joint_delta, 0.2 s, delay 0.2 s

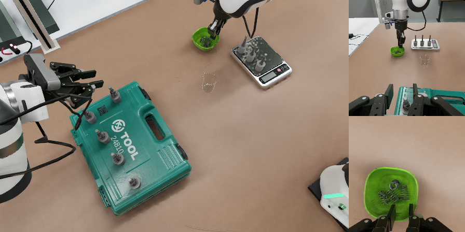R joints -15 34 15 -105 -7 142 -17, 663 -501 56, 10 4 -99, 38 -93 0, 26. L joints 13 46 -64 -107 -54 168 113, 576 -20 241, 5 -88 -47, -100 -6 0, 36. Camera 152 15 810, 36 -24 -90, -53 -85 1

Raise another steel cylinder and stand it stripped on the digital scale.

R472445532467522500441526 L502499500498500498500499
